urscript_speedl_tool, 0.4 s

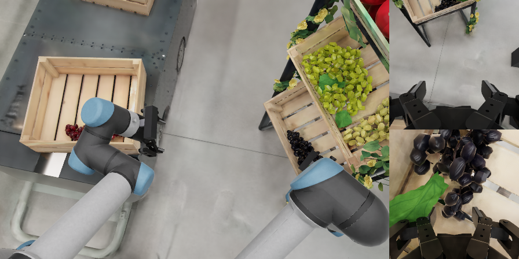R 543 1339 328, 39 89 25, 56 -44 70, 56. L -106 992 355, 50 86 7, -1 9 -100, 85. Camera 1788, 0 93 36, 100 0 0

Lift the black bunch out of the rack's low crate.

speedl(in_tool([0.000, 0.000, 0.011, 0.00, 0.00, 0.00]), a=5) # right
rq_move(88) # right
speedl(in_tool([0.000, 0.000, 0.000, 0.00, 0.00, 0.00]), a=5) # left
rq_move(1) # left
